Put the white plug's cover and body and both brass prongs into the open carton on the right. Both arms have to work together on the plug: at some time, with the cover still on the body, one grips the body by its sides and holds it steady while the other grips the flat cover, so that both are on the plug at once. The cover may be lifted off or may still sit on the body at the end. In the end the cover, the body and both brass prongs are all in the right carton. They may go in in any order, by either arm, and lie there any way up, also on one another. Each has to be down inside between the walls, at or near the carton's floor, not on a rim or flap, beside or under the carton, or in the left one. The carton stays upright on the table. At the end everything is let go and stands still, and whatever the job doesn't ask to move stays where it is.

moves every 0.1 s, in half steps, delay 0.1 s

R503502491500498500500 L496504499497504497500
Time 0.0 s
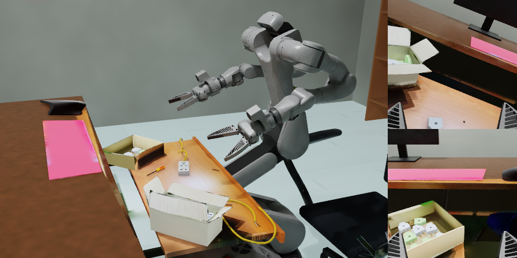C520 R474656755412535466465501594119e633618793 L519662635413537467454467583119e666618706

R505504481500496500500 L494508498496510492500
R508506471500492500500 L485514499491522488493e512538413
R509506465502492501500 L474518501490530488493e511548383
R513508447502488501500 L470528502485536484490
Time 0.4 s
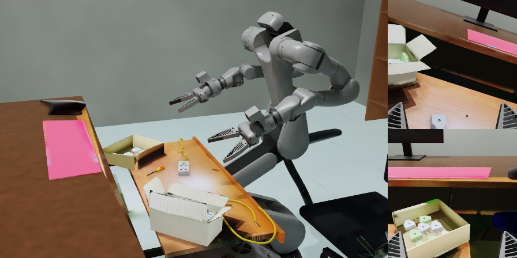C520 R475658751414535464462501592119e633618794 L518665633413541473461474588114e667623696

R515510440503486499500 L465530502483540483494
R519514430503484499500 L466528500482540481490
R521514425502482501500 L467528498478540477493
R522516423503482499500 L469526497479538475491
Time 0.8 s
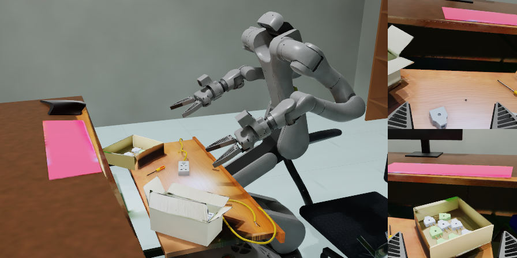C520 R479660738418536456453500588119e631621798 L513671633415551491483489598100e663631669

R520516420503482499500 L472524496479538471494
R518514421502480501500 L477518494480532472493e425480343
R520516422502480501500 L480510491484528475500e424466362
R522516421503482499500 L486508486485522477495
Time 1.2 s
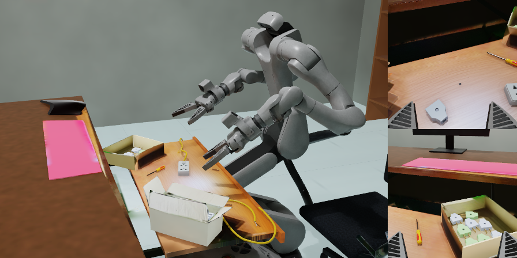C520 R484664722425538446441500581119e626627802 L509677633426567503507502600089e650631639

R520516420503482499500 L488506491489520479500
R519514419502480501500 L488506493489518479495
R519514419504480501500 L489508483485518477500
R518514421504482501500 L490508481485520477495
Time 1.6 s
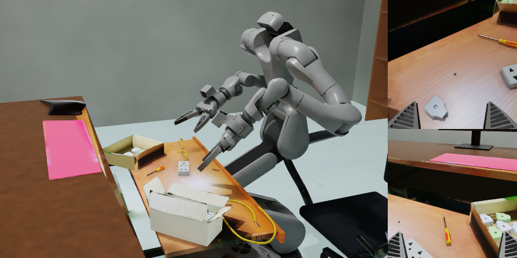C520 R489667705433539437431500573119e619635802 L507679634438578509522507597083e637619619

R518514421502482501500 L488506481487520478500
R518514421502482501500 L487502483488518481500
R517514423502482501500 L486496480487516483500
R517514423502480501500 L484492486488514485495e432386469
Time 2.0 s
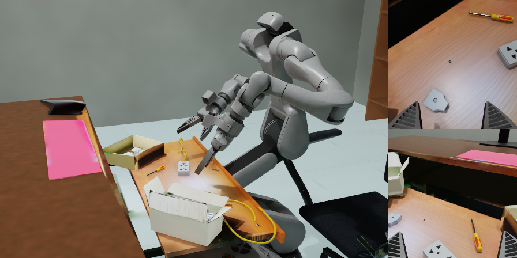C520 R494671689442541429422500563119e610643800 L506683633453588511537508593079e622601606

R515514423504480501500 L482488481490512488495e435384479
R515514423504482501500 L474484471488512491495
R515514423502482501500 L468474476489512494500
R513514424502482501500 L462468476491512497500
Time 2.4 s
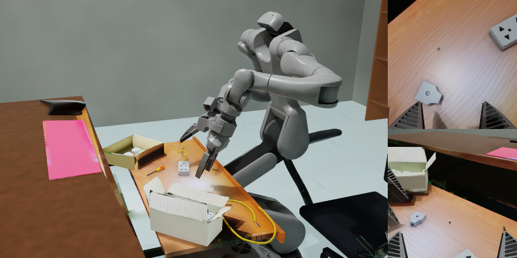C520 R499675673453543423414500552119e599651795 L507687633466593511547507588073e608586602

R513516424502484501500 L470478489493512495500
R507518428502484501488 L473484492494512494500
R506522432503484499488 L471482487493512495500
R501522443501486498480 L462472482492512497493
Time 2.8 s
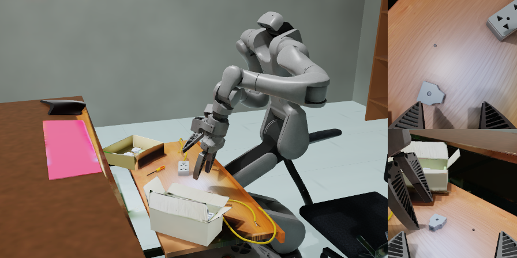C520 R502680658463544418409500541109e589656789 L505688632475596510556506582072e598585600

R499522451500486500486 L474486490492512493493
R496522458499488502479 L466480488491514495495
R495522460500490500486 L461478486491516495500
R497520467500490500480 L472492494493518489495
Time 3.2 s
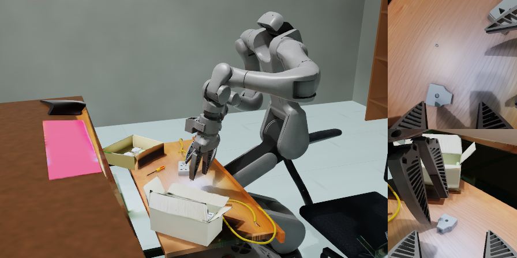C520 R502686650471545416406500533080e581659784 L503688629483598507565506576064e587580599

R496516471500490500486 L475498499492520487500
R496514477500492500485 L468494499491522488495
R494510481500494500492 L468494499491522488500
R497506484497496501491 L473494499495516492500
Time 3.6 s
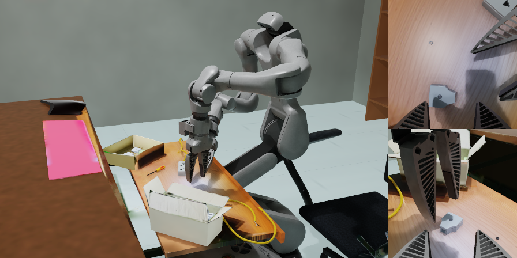C520 R501690645476546415404500528055e576660781 L501690628496600503575501566057e574577601

R498504487497498501495 L477494500496512494500e456466516
R498502493 L487498500497508497500e475474510
R499496496 L477484498
R499494496 L490492498
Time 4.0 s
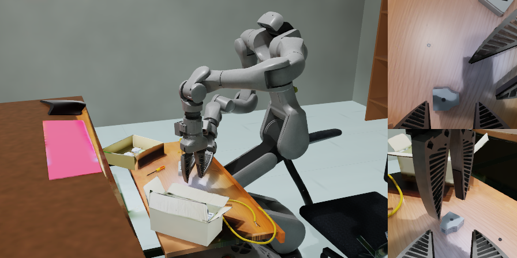C520 R501692643477546414404500526048e575660781 L499691628501600500580499560057e566573604

R499494496 L496498499
R501494496
R501496496
R501496496
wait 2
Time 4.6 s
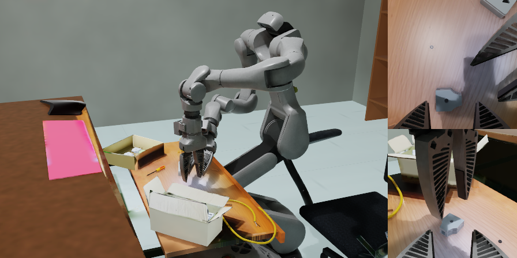C520 R501691643477546414404500526048e574660780 L498690628500600500580500560057e566573604

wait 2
L499512497
L499524496500498500500
L501544492
L503558491500496500500
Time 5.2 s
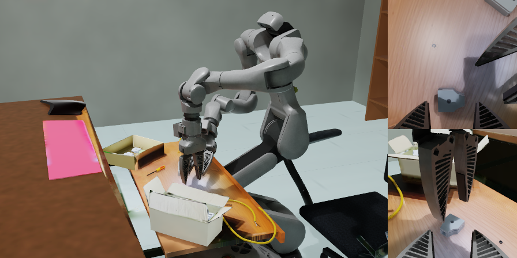C520 R501691643477545414403500526048e574660780 L497693627500600500579501561057e565574604

L506554496
L508546503
L502534505
L502526505
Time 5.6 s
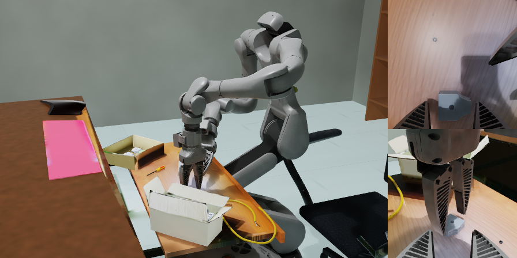C520 R501691643477545414403500526048e574660780 L497702625499600499578501562057e565579604

L502514505503500499495e495496502
L502508505503500499495e497492501
L494498500499500502494
L502498505500500500494
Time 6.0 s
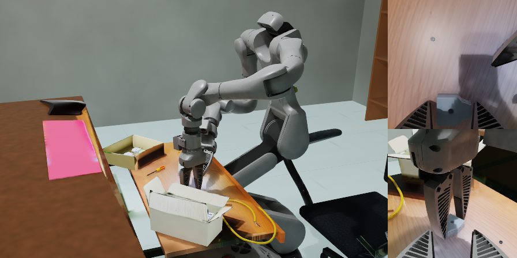C520 R501691643477545414403500526048e574660780 L497704626500600500578500562051e564579605

L503498503500500500494
L504498501500500500494
L504500499501498498494
L502500501501498498494
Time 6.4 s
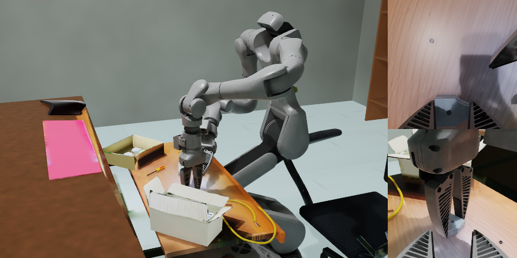C520 R501691643477545414403500526048e574660780 L497704626499600500579500562042e564579604

L502500501500500500494
L504500501500500500495
L502500501500500500495
L500500500500500500507
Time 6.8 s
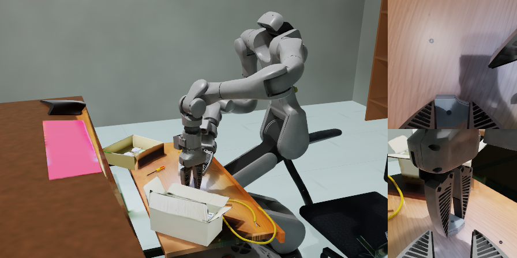C520 R501691643477545414403500526048e574660780 L497704626500600500579500562041e564579604

L501500498
L501500498500492500500
L500500500500484500500
L503502499500478500500
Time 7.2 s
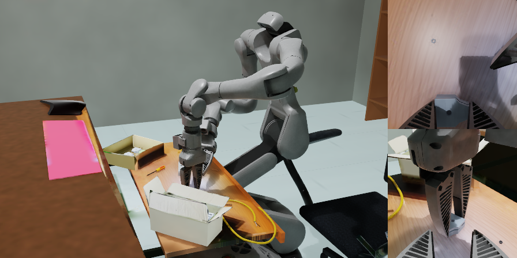C520 R501691643477545414403500526048e574660780 L497703626499600500576501565041e564580604

L506506500501478498500
L509508499499482497500e492506504
L506506500499484497500e492502504
L499500497498486499500
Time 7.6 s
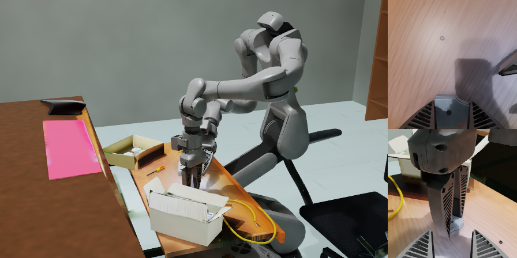C520 R501691643477545414403500526048e574660780 L498704626500600500566500575041e563581605

L501502498500486500500
L499500497500484500500
L498498495500482500500
L496496494497480501500
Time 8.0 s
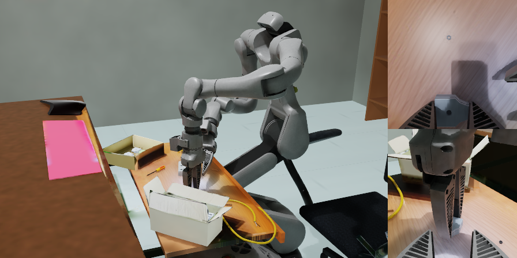C520 R501691643477545414403500526048e574660780 L498704627500600501557499582041e562579606

L496498494497476501500
L496498494498472499500
L496498492498470499500
L496498492497470501500
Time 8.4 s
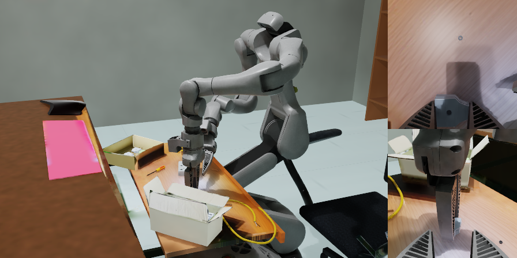C520 R501691643477545414403500526048e574660780 L498704627500600501541499591041e560577607

L496500494499472502500
L500506494500478500500e494484504
L496504494499484502500e492474505
L487492495499492504514
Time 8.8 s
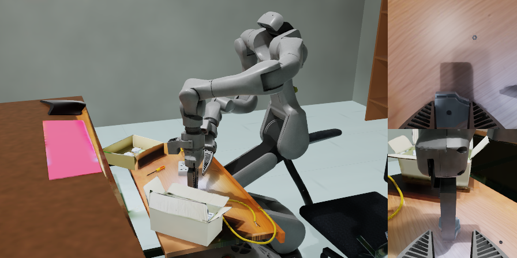C520 R501691643477545414403500526048e574660780 L499704627501600501524499597041e559576607

L489490496499498502513
L492482499499500502508
L496472501e499464504
L499472497502508501500e501458504
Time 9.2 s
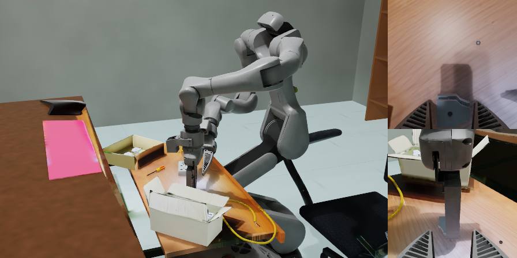C520 R501691643477545414403500526048e574660780 L499702626501600500522500597053e559572607

L479464499504512506500
L486476497504518506500
L498486495505522504500
L501490498505526504500e513472498
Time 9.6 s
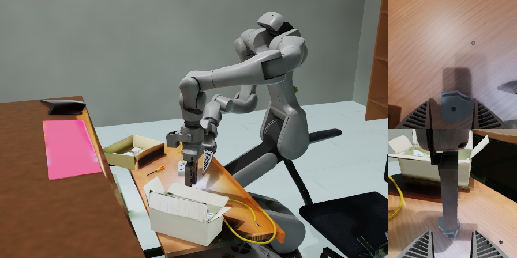C520 R501691643477545414403500526048e574660780 L497697625498600502533498595053e560567607

L499490497507530505500e513464500
L480480497509536510500
L482482498509540510500
L487486500512546509500
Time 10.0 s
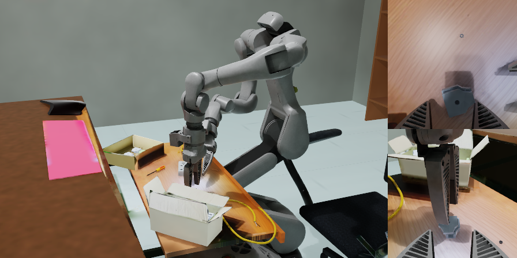C520 R501691643477545414403500526048e574660780 L498697623498600507554495584053e563562607

L488484498514550509500
L486482497514556509496
L486482493514560509500
L490484492514558509500
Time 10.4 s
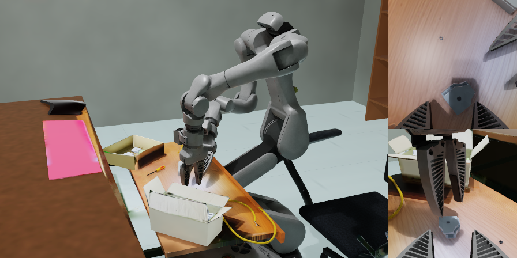C520 R501691643477545414403500526048e574660780 L497695622498599517581492558051e567561605

R499502497 L493488491514556509500e509516493
R498504493 L496490492514556509500e497520497
R498504489 L505498493512554507500
R497508480500498500500 L503496491511554506500
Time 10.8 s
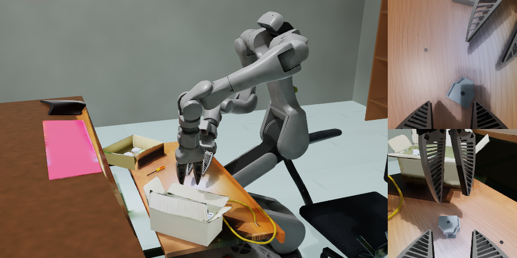C520 R501692642477546414403500526048e574660779 L495692619500597526598495521050e567563605

R494512475 L501496492511554506500
R493510472 L505500493509546503500
R495510473500498500500 L506502494508540503500
R494506481 L506502496506528502500
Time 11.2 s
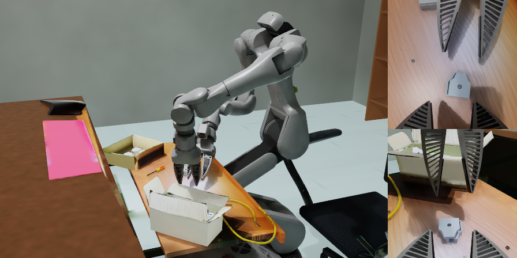C520 R500694637478546414403500525048e572660776 L495690617505595532599499487050e560567607

R496502488 L507504498504518501500
R500500494 L506504502502508501500e481496512
R501500496 L503502503e485492512
L491490501
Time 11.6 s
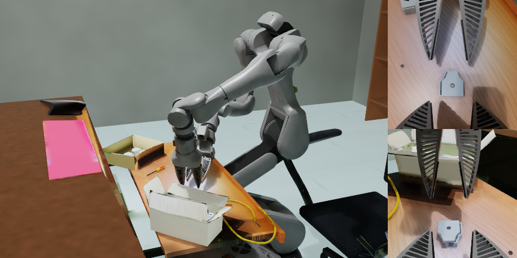C520 R499695635478546414403500525048e571660774 L497691617508594534597499478050e556569609

L495494502
hold
L506502500
L506504500
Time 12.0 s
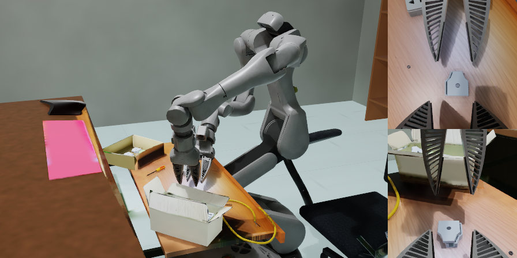C520 R499695635478546414403500525048e571660774 L495690617507594534597501477050e555568610

hold
hold
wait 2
R500508494 L499510502
R499516485 L503520503
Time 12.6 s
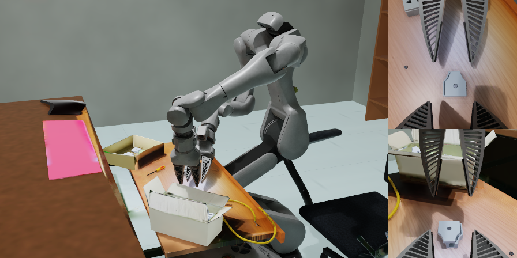C520 R500695635478546414403500525048e570660774 L495691617507594534597501477050e555568610

R497522480500498500500 L506532506
R497520478 L508536507e484510509
R497518480 L508534507e483506511
R497510486 L495514507
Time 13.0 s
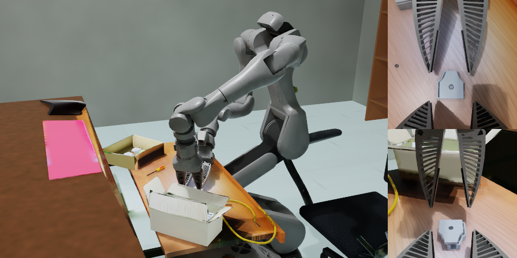C520 R499700631479546414403500524048e569660771 L497697618508594533597500477050e554570610

R496506488 L495510507
R497504486 L500512506
R496504488 L502514505
R497504490 L502514505501498498500
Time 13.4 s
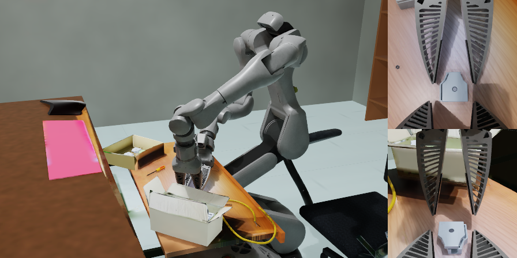C520 R499701628479546414403500524048e568659769 L497699619507594534597501477050e553571611

R498502493 L503510503
R498502493 L501508503e490494509
R497502490 L501508504e488492509
R497502490 L492502505
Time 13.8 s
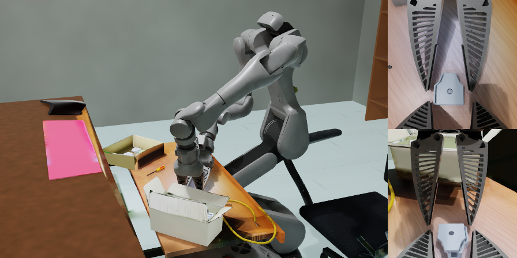C520 R498702627479546414403500524048e568659768 L498702619508594534597499477050e551572612

R498500493 L494500506
R499500497500500500495 L499500504
R498500499500500500495
R498500499500500500495
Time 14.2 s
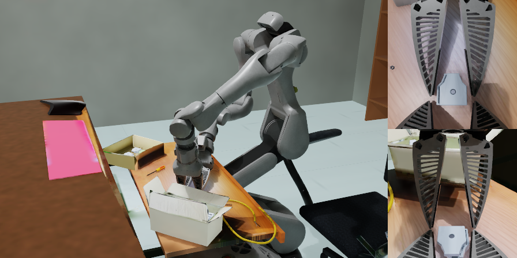C520 R498702626479546414403500524045e567659767 L497702620508594534597500477050e551571613

R500500500500500500495
R499500502500500500495
R499500502500500500495
R500500500500500500495
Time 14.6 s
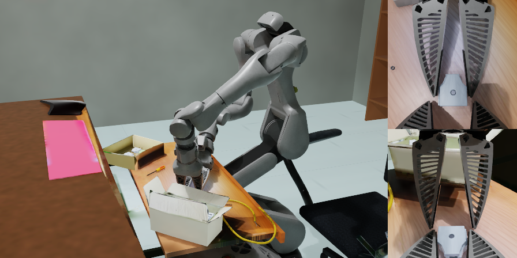C520 R498702625479546414403500524037e567659767 L497702620508594534597500477050e551571613

R499500502500500500495
R499500502500500500495
R500500500500500500495
R500502500500500500495
